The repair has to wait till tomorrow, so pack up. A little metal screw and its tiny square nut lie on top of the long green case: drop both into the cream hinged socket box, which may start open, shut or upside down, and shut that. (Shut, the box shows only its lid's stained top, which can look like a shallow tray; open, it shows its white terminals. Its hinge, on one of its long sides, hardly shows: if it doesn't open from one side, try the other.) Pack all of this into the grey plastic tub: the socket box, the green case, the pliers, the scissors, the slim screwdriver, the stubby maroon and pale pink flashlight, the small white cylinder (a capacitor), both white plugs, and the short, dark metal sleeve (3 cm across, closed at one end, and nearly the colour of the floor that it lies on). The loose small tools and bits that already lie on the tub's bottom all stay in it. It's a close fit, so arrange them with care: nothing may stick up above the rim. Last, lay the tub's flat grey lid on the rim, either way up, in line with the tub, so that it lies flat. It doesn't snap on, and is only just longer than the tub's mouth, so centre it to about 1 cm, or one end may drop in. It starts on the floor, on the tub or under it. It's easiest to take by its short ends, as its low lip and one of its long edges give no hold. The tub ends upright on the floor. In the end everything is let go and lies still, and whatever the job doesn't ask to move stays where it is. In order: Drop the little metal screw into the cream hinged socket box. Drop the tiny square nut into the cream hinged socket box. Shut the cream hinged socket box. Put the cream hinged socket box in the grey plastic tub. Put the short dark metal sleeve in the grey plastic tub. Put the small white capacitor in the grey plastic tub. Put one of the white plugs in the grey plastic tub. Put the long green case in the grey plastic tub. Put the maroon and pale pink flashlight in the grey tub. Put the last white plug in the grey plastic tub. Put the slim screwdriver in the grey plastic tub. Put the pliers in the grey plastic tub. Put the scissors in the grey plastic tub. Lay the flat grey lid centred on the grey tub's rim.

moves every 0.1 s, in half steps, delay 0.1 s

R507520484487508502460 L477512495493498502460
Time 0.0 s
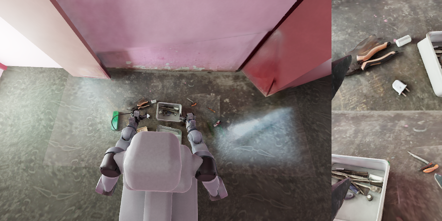C572 R543801348489559580599504511102e574744201 L443800353518558579598497480101e405745207

R512540467475516506460 L455524487487496502460
R516554452463526509467 L422536483480496503460
R525566443455532509485e523508534 L405552475473494505460e447482518
R522570440452532512495e599494571 L385556475469492506460e435480526
R527576435446530506500e602494585 L381558474468492508472
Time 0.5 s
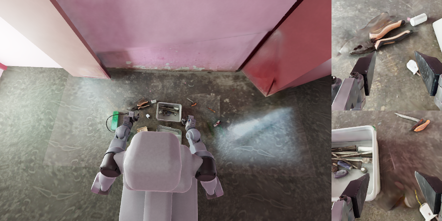C572 R548816336499582557598512485059e572747205 L426811347514574566599495485031e395740211

R524582429444530507500e558506581 L377558475469492506487
R526582433446530509500 L379560472468492508500
R527576440451530508500 L378564468466494509500e377412581
R527572443453530508500e494520555 L381564468466494509500
R522556460465524505500e505510549 L375564468466494509500
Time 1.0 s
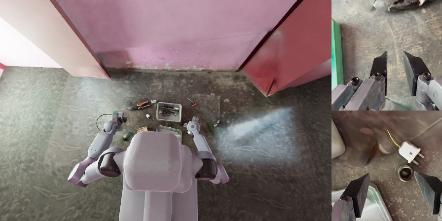C572 R553836317500599512588506453059e582749221 L396826339507591542600496494019e370725227

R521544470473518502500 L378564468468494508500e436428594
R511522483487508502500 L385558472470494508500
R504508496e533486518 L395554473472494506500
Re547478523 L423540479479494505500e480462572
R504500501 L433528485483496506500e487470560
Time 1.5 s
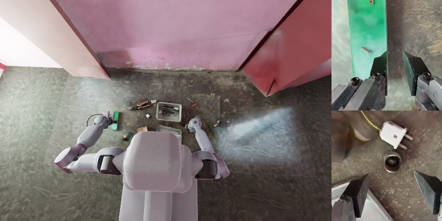C572 R556842313499600501584501446059e585749228 L372839332502598518600498500019e358712246

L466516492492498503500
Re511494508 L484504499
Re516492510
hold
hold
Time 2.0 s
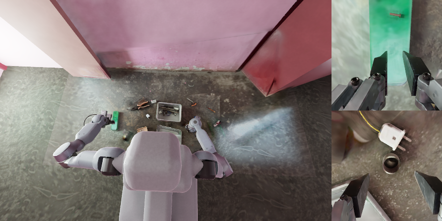C572 R556842313499600501584501446059e589747230 L368841331501599514600499501019e357709251

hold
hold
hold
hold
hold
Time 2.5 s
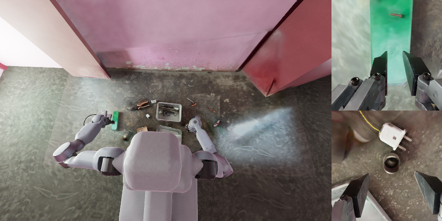C572 R555842313499600501584501446059e589747230 L368841331501599515600499501019e357708253

L499500504500516500500
L500500508500532500500
L497500511499548501500
L497502514499558501500e495478540
L496500516500560500500e496480541
L493500513499562501500
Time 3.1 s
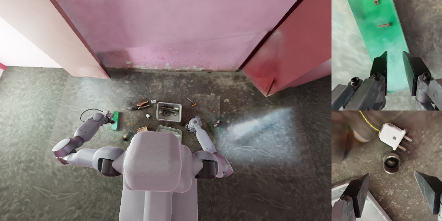C572 R555842313499600501584501446059e589747230 L368841335507599513590500456019e357706258

L495502514499562501500
L497502517500560500500
L499502516499560499500
L499500516500562500500
L499500518500562500500
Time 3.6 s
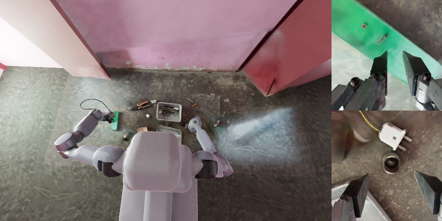C572 R555842313499600501584501446059e589747230 L368840338513599507549500413019e358705266

L499502516499562501500
L497502517499558501500
L499502516500556500500
L497500514500544500500
L497500509499532501500
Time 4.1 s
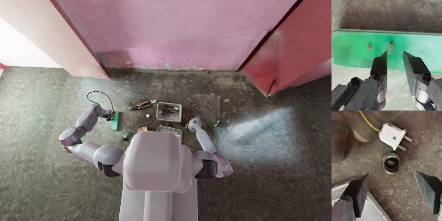C572 R555842313499600501584501446059e589747230 L368841342515599500499500400019e361707273

L499502504500516500500
hold
hold
hold
hold
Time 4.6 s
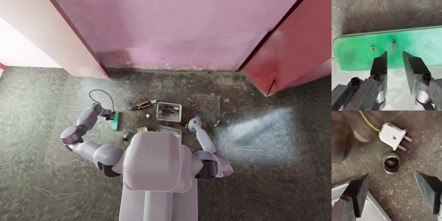C572 R555842313499600501584501446059e589747230 L368840343514599499492500400019e362708275

L500508500
L500514500499502501500
L500510500
L500508500
L497510503500502500500
L499514501
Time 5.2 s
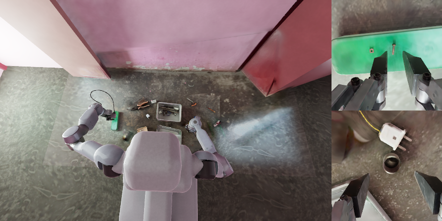C572 R555842313499600501584501446059e589747230 L368843343514599498490499400019e363710276

L499514501
L499510501
L499508501
L500506500
L499506499
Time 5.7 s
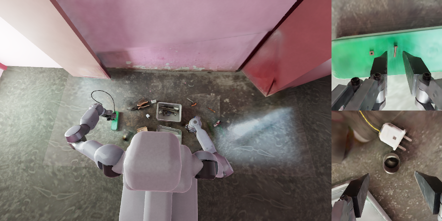C572 R555842313499600501584501446059e589747230 L368846343514599498490499400019e364712277

L499506499
L499508499
L500508497
L500506497
L499506499
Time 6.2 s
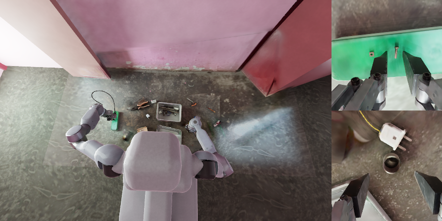C572 R555842313499600501584501446059e589747230 L368847343514599498490499400019e365712278

L500508500
L500500500
hold
hold
hold
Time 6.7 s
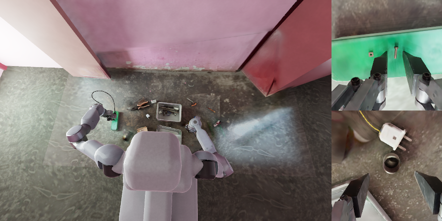C572 R555842313499600501584501446059e589747230 L368847343514599498490499401019e365713278

hold
L500502500
L500502500500500500481
L500502500500500500481
L500502497500500500489
hold
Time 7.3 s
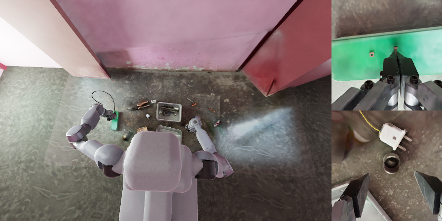C572 R555842313499600501584501446059e589747230 L368847344514599498490500400001e365712278

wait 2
L500492497
L500482497
L500462500
L501448504
L504462510
